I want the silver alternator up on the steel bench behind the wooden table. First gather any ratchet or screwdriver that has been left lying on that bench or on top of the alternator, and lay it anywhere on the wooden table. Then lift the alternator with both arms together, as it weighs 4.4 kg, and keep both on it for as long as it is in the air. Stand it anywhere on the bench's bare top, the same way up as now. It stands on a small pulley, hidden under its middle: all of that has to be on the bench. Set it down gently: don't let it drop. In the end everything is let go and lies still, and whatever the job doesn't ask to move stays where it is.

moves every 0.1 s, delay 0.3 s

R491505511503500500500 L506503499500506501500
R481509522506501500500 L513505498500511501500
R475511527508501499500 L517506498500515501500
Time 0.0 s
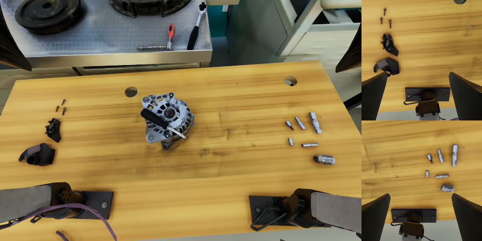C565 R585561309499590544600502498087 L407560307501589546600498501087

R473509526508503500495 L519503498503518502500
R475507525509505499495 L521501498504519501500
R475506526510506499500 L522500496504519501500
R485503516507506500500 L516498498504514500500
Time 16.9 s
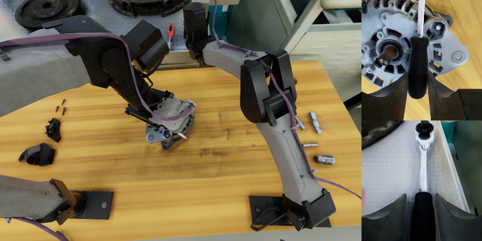C565 R508611408506520598600504493040 L478603299534594490451509413026

R504534496494502497500 L499504499
R504533497495502497500 L499504499
R504520497497502498500 L499504499
R504507498498502499500 L499504499
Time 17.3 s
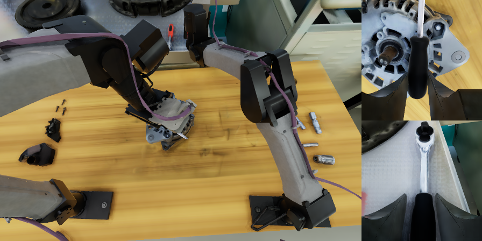C565 R508611408506518598600505493040 L478603299534594490451509413026

R504508498498502499460 L499504499
R503508498499502499460 L499504499
R502508499499502499477 L499504499
R502509498499502499476 L499504499
R502508499499502499476 L499504499
R502508499 L499504499
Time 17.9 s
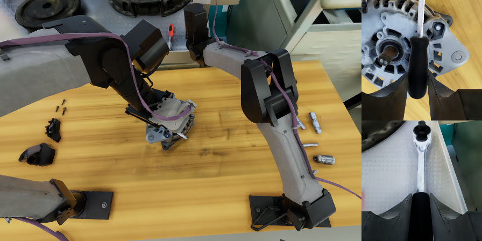C565 R509611408507519598600505492025 L478603299534594490451509413026

R502508499 L499504499
R502508499 L499504499
R502508499 L499504499
R501508499 L499503499
R501508499 L499504499
R502508499 L499504499
R501508499 L499503499
R501508499 L499504499
R501508499 L499504499
R502507499 L499503499
R502508499 L499504499
R502507499 L499504499
R501494499501501500490 L499495499
R501481499503500501490 L499487499
R500469499505500502490 L501478501500500500490
R500457499506500503490 L506470507503500497490
R500450500508500504490 L509464511510500491490
R500444500509500505490 L508462511514500487490
R499438500510500505490 L504460507517500485490
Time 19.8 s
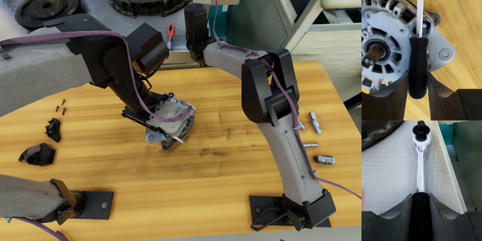C565 R509611407507519598600504492024 L475602295529594485451501413026

R500432501512500506490 L501458504518500484490
R499433501512500506490 L500467503513500488490
R499434502512500506490 L501476504509500492490
R499434502512500506490 L502483506506500495490
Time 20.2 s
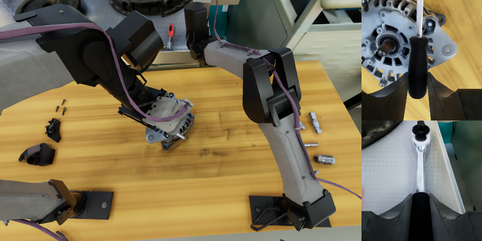C565 R510610407507521598600503492024 L476595296538592495452515414026

R499434502512500507490 L503485507505500495490
R499434502513500507490 L503483507506500495490
R499434502513500507490 L503483507506500495490
R499435502513500507490 L503483507506500495490
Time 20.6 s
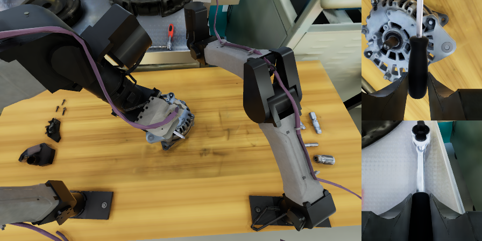C565 R510610406507521597600503492024 L476593295541591498452519414026

R499435503513500507490 L503483507506500495490
R499435503513500507490 L501472505508500493490
R498435503513500507490 L498461501509500492490
R498435503513500507490 L485459504508494492490
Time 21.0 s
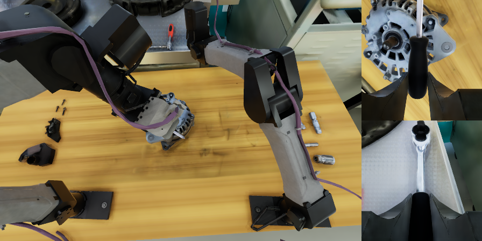C565 R510610406507521597600503493024 L476593295541591498452520414026

R499435503513500507490 L473461509505488494490
R498435503513500507490 L474469511504487495490
R498435503513500507490 L470476515502484496490
R498435503513500507490 L466481516499481498490
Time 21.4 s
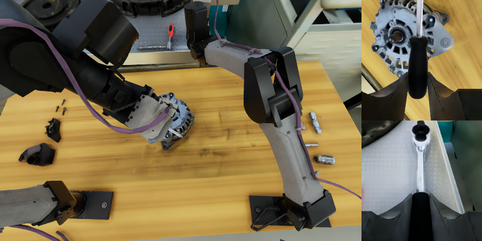C565 R510610406507521597600503493024 L473586294544590503455525414025

R499435503513500507490 L470484515499484498490
R499435503513500507490 L471485516500483498490
R499438503512501506490 L466486516499482498490
R499442503511501506490 L471486514500484498490
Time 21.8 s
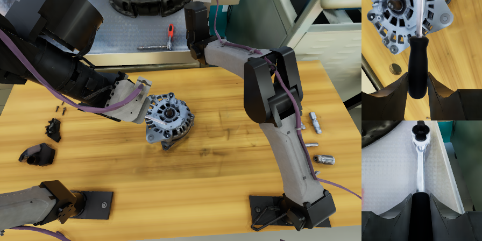C565 R510610406506521598600503493024 L461583297543590509472522407025

R504439495509501504490 L470489515501484498490
R508433487506501503490 L467493515500483498490
R509432485506501503490 L469494513500484498490
R512426480507500503490 L470501510499485499490
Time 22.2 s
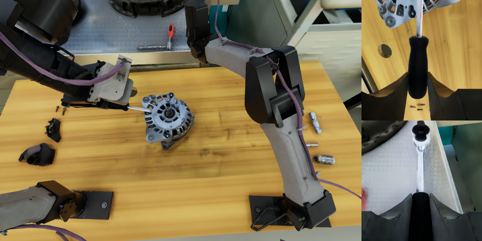C565 R509607406506520598600504493024 L452583300540591511487518403025

R514429474506499502490 L470507509497485499490
R516435471504498501490 L468512509496484500490
R515441473505494502490 L467518511497484500490
R513447475506491502490 L467523512496484500490
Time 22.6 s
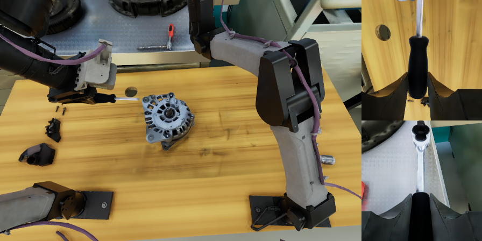C565 R513600400506524597600502493024 L441584303538591516504516401025

R510453475506488502490 L466527510495483501490
R513454475506486502490 L466528511495483501490
R515452473507484501490 L465530510494483501490
R515449471508483502490 L463530510494483502490
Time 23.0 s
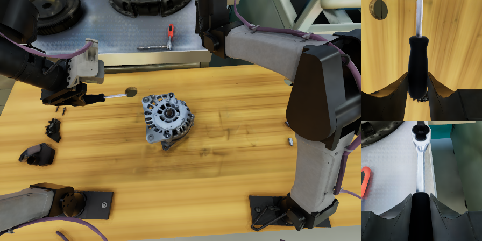C565 R516592389500528596600501500024 L431590306535592520521513403025

R513449469509481502490 L465533509494484502490
R511451467509480502490 L468535508495485502490
R509457469508480502490 L471535506495487502490
R509467467507479501490 L479536503496491502490
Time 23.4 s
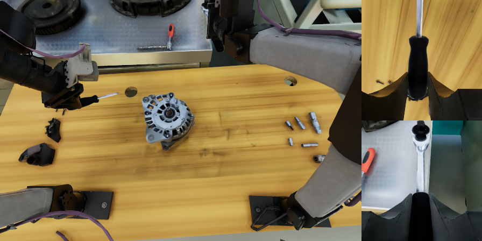C565 R522588378486531594599502514024 L421600309531593521538508408025

R509476465507478501490 L486537501497494501490
R507482467506479500490 L490535499497496501490
R505488469507479500490 L491529498497496501490
R504493469507478500490 L492524499497497501490
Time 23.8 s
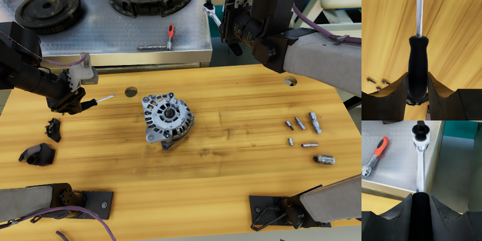C565 R529583367470530590595503531024 L414611311528593522547507412025

R505498467507478500490 L492522500498497501490
R501493478507482501490 L492516500498498501490
R500496480508483501490 L493514499498498501490
R500500479508482501490 L493514501
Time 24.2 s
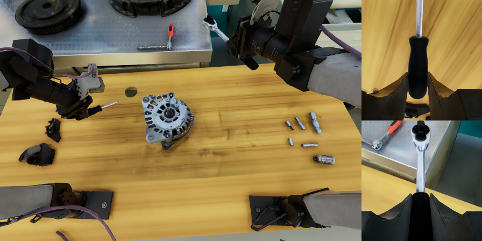C565 R534587355455531583588504547024 L414621311528594521549505413025

R504508473507482500490 L493516500
R502504479506484500490 L493514499498498501490
R501505479506484500490 L493513499498498501490
R502505477507482500490 L493514501
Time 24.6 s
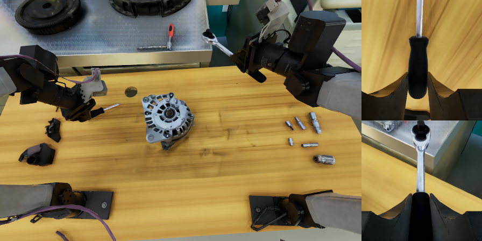C565 R537593347443531577581505558024 L414625311528594521549505413025

R504510473507481500490 L493516500
R502505479507483501490 L493514499498498501490
R499509481507483501490 L493512499498498501490
R499512481507483501490 L493511500
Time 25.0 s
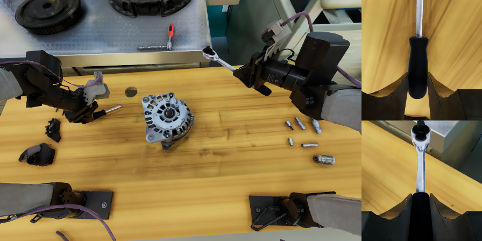C565 R540601339435532569574506567024 L414629311528594521549505413025

R501521478506483500490 L493512500
R499532483503486501490 L493506499
R497539489503488501490 L493499496497498501490
R495536493501491501490 L493496496497498501490
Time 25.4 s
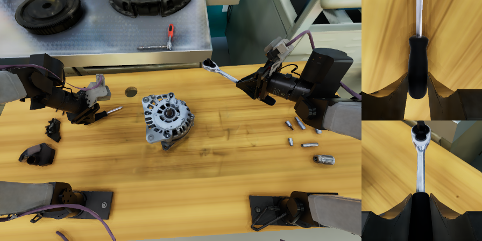C565 R543606333428530563567504574024 L414631311528594522549506413025

R496534493499492502490 L493496498498498501490
R496531496500493502490 L492496501
R496529497501494502490 L492496503
R496529495499495502490 L492496503
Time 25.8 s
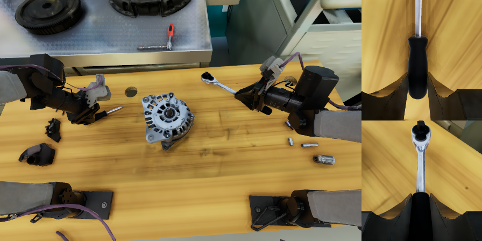C565 R544618329424529559562502579024 L414631310528594521549505413025

R496528494499495502490 L492496503
R496527495499495502490 L492496503
R497529494498495502490 L493496505
R497532492496496502490 L495496506
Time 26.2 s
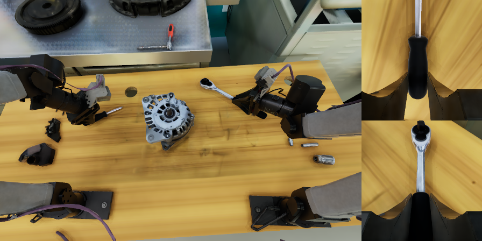C565 R543625330424528558561500579024 L414631310528594520549504413025

R498534490494497501490 L497496507
R498535490493498501490 L499498504
R499535489491498500490 L500500502
R500534488489499500490
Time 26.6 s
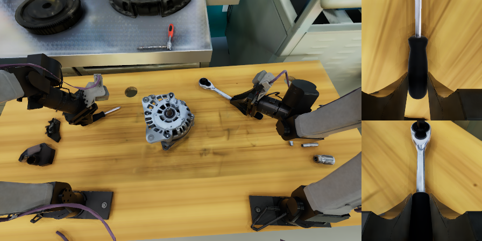C565 R543628332422523558559496581024 L412630310527594521551504414025

R501534488489500500490
R501529488489500500490
R501527487488500500490
R501524488489500500490
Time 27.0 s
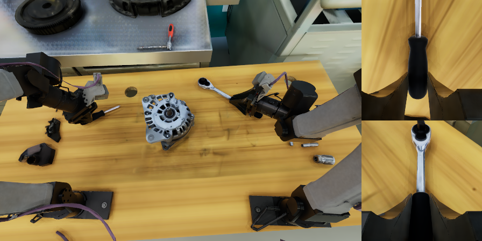C565 R542628332421521558558494582024 L412630311526594521551505414025

R501520488489500500490
R501517488490500500490
R501514490491500500490
R501514491492500500490
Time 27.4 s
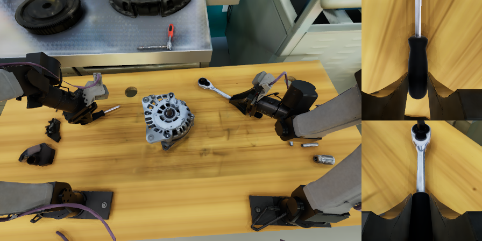C565 R542628332421521557557494582024 L412630311526594521551505414025

R501515492493500500490
R501515493494500500490
R500515493494500500490
R501515493494500500490
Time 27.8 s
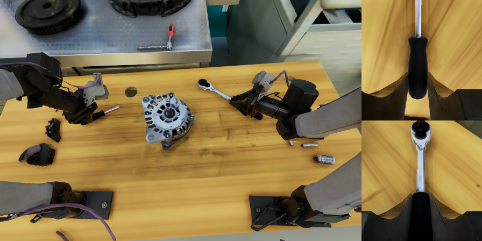C565 R542628331421524556558498582024 L412630311526594520551504414025

R501515493494500500490
R501515493494500500490
R500515493494500500490
R501515493494500500490
R501515493494500500490
R501515493494500500490
R501515493495500500490
R501515493494500500490
R501514493494500500490
R501514493495500500524 L500499500500500500524
R501514493495500500524 L500500500500500500524
R501514493495500500520 L500500500500500500521
R500513494495500500500
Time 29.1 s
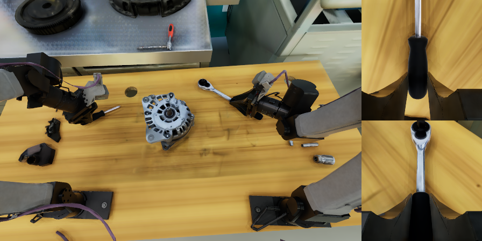C565 R542629331421524556558498582025 L412630311526594521551504414026

R501513494495500500500
R501513494496500500500
R501512495496500500500
R502499493496500500500 L500483498
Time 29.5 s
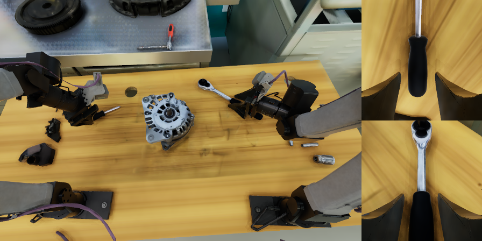C565 R542629330421525556558499582047 L412630311526594521551505414048

R504485492496500500500 L499466498
R503464493497500502500 L503447509504498499500
R502452494498501504500 L506434519509497499500
R497463495495502507506 L516449528511493497500
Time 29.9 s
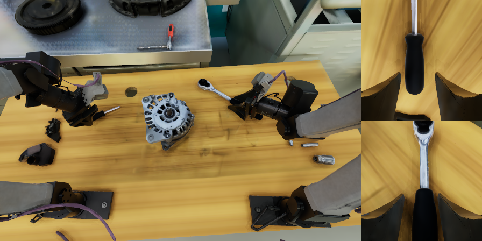C565 R542628328421528555558504582047 L412627309527595516551500414048

R493476497493503510506 L525470532511491495500
R490490496488503512500 L533486530508489493500
R492497496488503510500 L526492520505490494500
R490498495488503511505 L526495522504489493500
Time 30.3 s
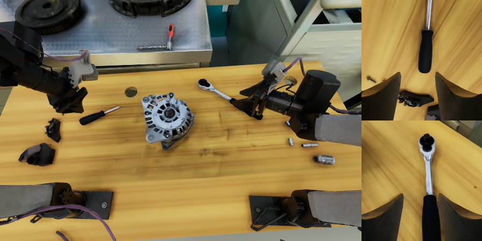C565 R543615326421526556559506580051 L414611315527593524554507416048

R488500494488503511505 L527497525505488493500
R487503491485504512500 L532496531506487492500
R490507491486503510500 L525497521503489494500
R490506492486504510500 L523496522503488494500
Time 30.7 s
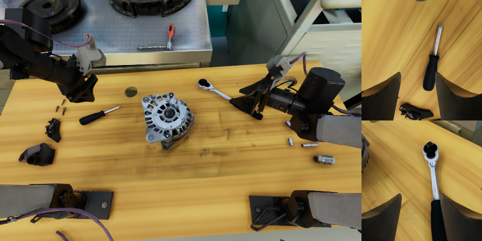C565 R541612326421522557561518577056 L422608324529589535561511422048

R490505491486504511500 L524496527505488494500
R488506489484504512500 L528495533507487494500
R491507491486503510500 L522497523504489495500
R491505492486503510508 L521497522504488495506
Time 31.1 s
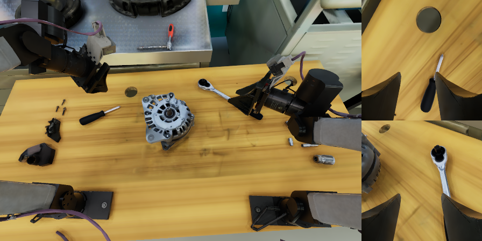C565 R538610324420520557560531574057 L430607333531585543569511428048

R490504492485503511508 L523496527505487495506
R488504490484504512505 L528495533507486495500
R491505492486503510500 L521497524504488496500
R492505492486503510500 L520497523504488496500
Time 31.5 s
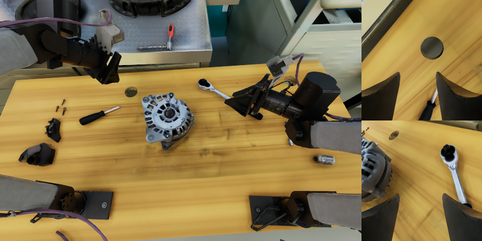C565 R535609322419517557558544569063 L438606342531579552576512436052

R491503492486503511500 L521495528506487495500
R489503490484503512500 L527494534508486494500
R492505491486503510500 L521497524505488496500
R493504492486503510508 L520498524505488496500
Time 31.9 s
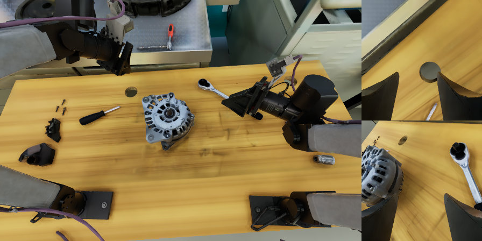C565 R532608320419515557554556563065 L446605351530574560582512445053

R492503492486503511508 L521495529506487495500
R490502490485503512505 L526493534508486494500
R493504492486502510500 L520496525506488495500
R494504492485502510500 L520497524506488495500
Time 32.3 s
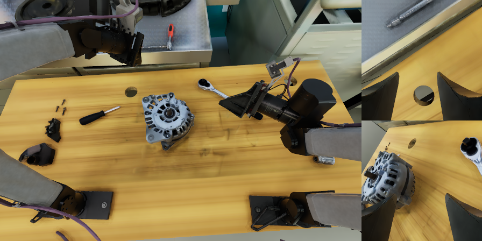C565 R529606317419512557549567556071 L454604360528569567588511453053

R493502492485502511500 L521495529507487495500
R491501490484502512500 L526494534508486494500
R493503493487502510500 L520497525506488496500
R494502493487502510508 L521499524505488496506
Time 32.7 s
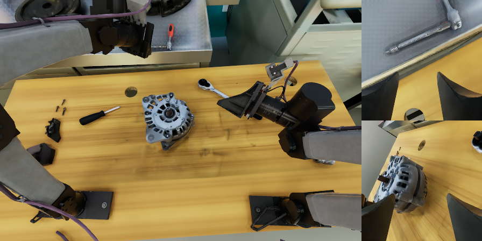C565 R527604315418509557541578547073 L462602371524561576593508464053

R494501493485502511508 L524498527506487495506
R493502491483501512500 L530497531508487494500
R495503493486501509500 L523500522506489496500
R494503492485501510500 L523501521506489496500
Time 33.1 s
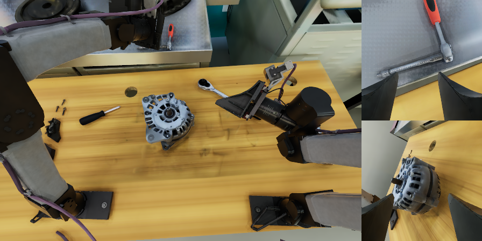C565 R525602312418505556533585541079 L469602379520556580596506472057

R493502490483501512500 L524499525507488496500
R493502490483501512500 L524500523506488496500
R490509489479500512506 L515503513504491497500
R487514488476500512506 L505504504501494499500
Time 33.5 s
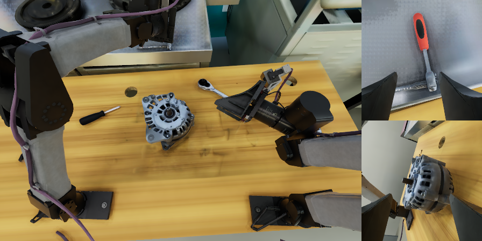C565 R523600310417503556524592531081 L478602387515550585598503480058

R484529487474499507500 L493497504502494499500
R484541488473499503500 L487490507503494499500
R491534494481501500500 L489492506503495499500
R493533494484501498500 L492492504503496500500
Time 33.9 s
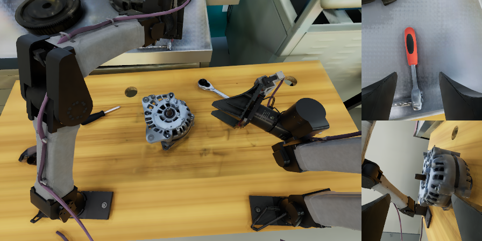C565 R519599305415502553512598517086 L484602391512547588599501486058

R493531493487501497500 L492492504502496500500
R493533492487500496500 L492492504502496500500
R497531493488501496500 L493492504502496499500
R500528496489501496500 L493493504502496499500
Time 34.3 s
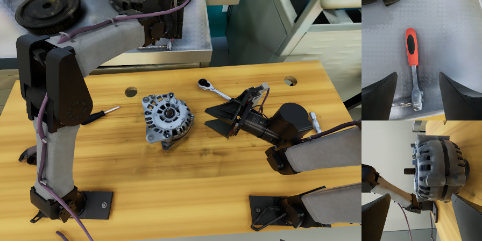C565 R514608302414511550512599498086 L483602392511546588599501487058

R501524496491501497500 L492493504502496500500
R501522496492501497500 L492494504502496500500
R501520496492501497500 L492494504502496500500
R501514497494501498500 L492494504502496500500
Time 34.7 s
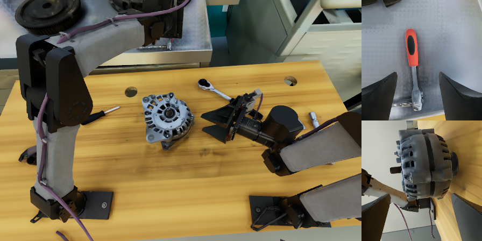C565 R513613300414516549514599492086 L483602392511546588599501487058

R500510498496501499500 L493494504502496500500
R500506498498501499500 L493494504502496500500
R500504499499501499500 L494494503502497500500
R500501499501501500500 L494496503502497500500
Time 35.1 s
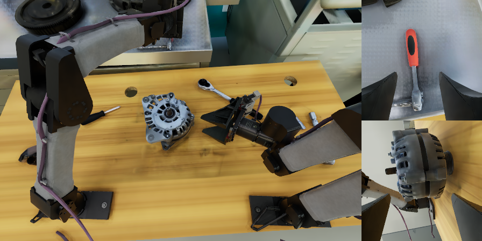C565 R513614300414518548515598489086 L483602392511546588599501487059

R500501499 L494496503
R500503499 L494496502
R500505498 L495496502
R500505498 L495496502
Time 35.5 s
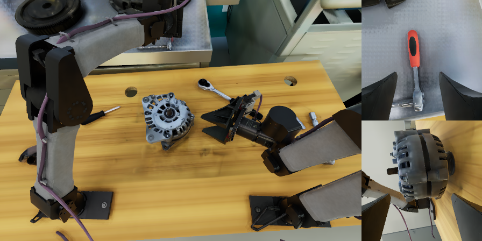C565 R513613301414517549514599491086 L483601392510546588599501488059

R500505498 L495496502
R500505498 L495496502
R500506498 L495496502
R500505499 L496497502
R500505499 L496498501
R500505499 L496498501
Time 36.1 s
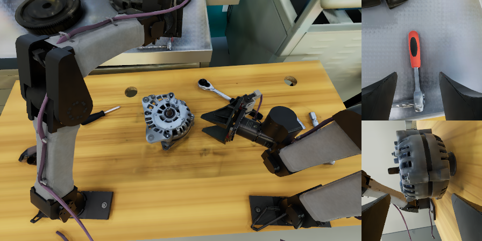C565 R513613300414516549514599491086 L483601392509545589599501489059

R500505499 L497498501
R500505499 L497498501
R501505499 L497498501
R501505499 L497498501
R501505499 L497498501
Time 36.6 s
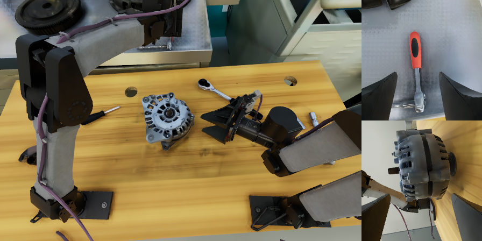C565 R513613300415516549514599491086 L482601392509545589599502490059

R500504500 L497498501
R500504500 L498499500
R500504500
R500504500
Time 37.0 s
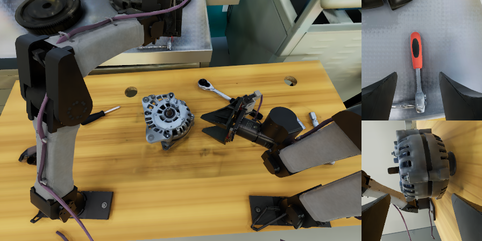C565 R513613300415516550514599491086 L482600393508544589599501490059

R500504500
R500504500
R500504500 L501509507
R500504500 L501518517
R500504500 L501528523
R500504500 L501539524
R500504500 L502544515497502501500
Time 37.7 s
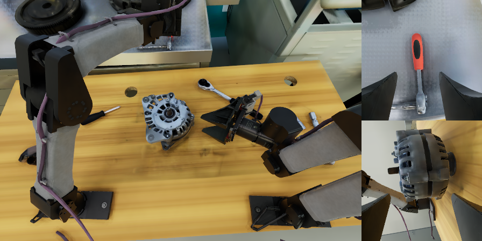C565 R513613300415516550514599491086 L482600394508543590600501491059

R500504500 L505539508497503501500
R500503500 L506532503498503500500
L506533501498503500500
L504542498497502501500
